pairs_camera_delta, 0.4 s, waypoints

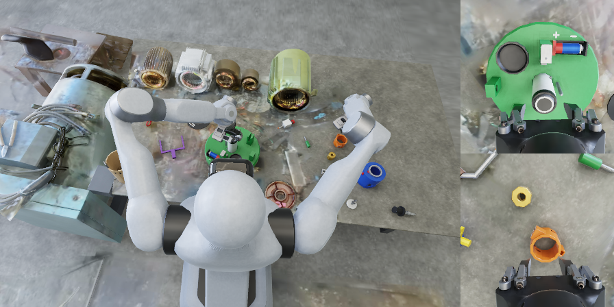R 582 -91 1420, 21 34 92, -52 -76 40, 47. L 8 -75 1310, 10 25 96, -89 -41 20, 64. Camera 1291, 1 -46 -89

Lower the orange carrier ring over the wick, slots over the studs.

R: position x=-8 y=+14 z=+23 rotation rx=+0.5 ry=+0.2 rz=+0.0 grip=+28 | L: grip=+1
